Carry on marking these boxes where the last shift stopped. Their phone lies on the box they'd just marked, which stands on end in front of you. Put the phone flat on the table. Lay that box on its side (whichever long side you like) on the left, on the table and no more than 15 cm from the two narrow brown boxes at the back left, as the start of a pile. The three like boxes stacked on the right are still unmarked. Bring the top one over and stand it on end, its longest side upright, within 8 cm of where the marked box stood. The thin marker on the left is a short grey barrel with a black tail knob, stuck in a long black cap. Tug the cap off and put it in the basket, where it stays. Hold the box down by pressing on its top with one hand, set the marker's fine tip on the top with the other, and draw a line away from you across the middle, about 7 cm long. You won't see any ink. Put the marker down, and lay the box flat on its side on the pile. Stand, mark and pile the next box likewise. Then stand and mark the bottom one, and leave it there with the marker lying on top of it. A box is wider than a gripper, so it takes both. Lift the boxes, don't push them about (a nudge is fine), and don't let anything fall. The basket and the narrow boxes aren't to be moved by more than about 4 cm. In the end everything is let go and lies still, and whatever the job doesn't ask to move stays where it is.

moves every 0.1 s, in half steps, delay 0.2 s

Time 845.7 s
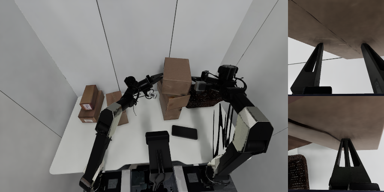C549 R563616389431523569506407537000 L526615394590473534507586550057

R465496487500486502500 L541506463500514502500
R465496487502486502500 L541506463500514502500
R465498487502486502500 L541506463500514502500
R465498487502486502500 L541508463500514502500
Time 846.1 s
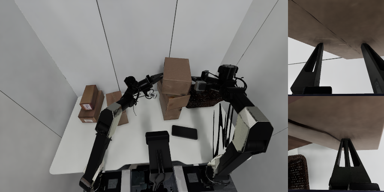C549 R563615389431523569506407537000 L527615394590473534507586550057

R465498485502486502500 L541508463500514502500
R465498485502486502500 L541508463500514502500
R465498485502486502500 L539508463500514502500
R465498485500484502500 L539506461500514502500
